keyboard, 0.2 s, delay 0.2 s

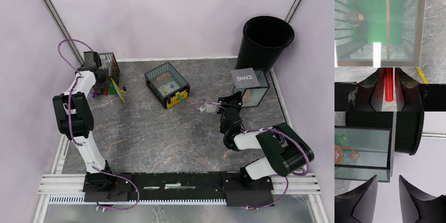R 285 773 523, 22 6 97, 0 -100 6, 32. L -356 838 652, -4 82 57, 100 0 7, 14. Camera 949, -4 86 50, 100 4 0

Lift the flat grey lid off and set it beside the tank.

R> d1 r2 w7 L> x14
